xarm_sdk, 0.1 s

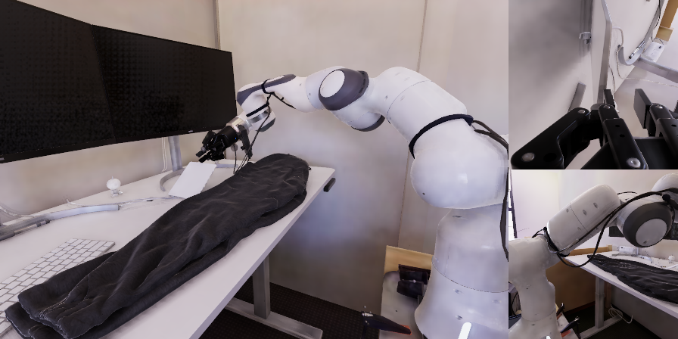R 764 -173 117, 34 82 -45, -9 51 86, 26. Camera 148 534 297, 47 -85 -25, -88 -47 -4
arm.set_servo_cartesian([763.7, -173.5, 116.7, 118.0, 14.2, 164.7])
arm.set_gripper_position(251)

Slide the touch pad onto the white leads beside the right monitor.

arm.set_servo_cartesian([766.0, -173.4, 69.1, 129.6, 15.5, 169.9])
arm.set_gripper_position(257)
